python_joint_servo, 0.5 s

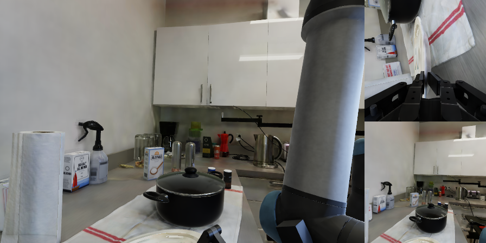R joints -139 -49 126 -186 -150 159, 431 264 90, 68 -55 -48, -37 30 -88, 10. Camera 401 528 320, 21 -98 0, -98 -21 4
arm.servo_j([-2.434, -0.848, 2.201, -3.250, -2.618, 2.769])
arm.gripper.move(0.010)

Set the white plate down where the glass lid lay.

arm.servo_j([-2.447, -0.837, 2.204, -3.251, -2.569, 2.774])
arm.gripper.move(0.000)
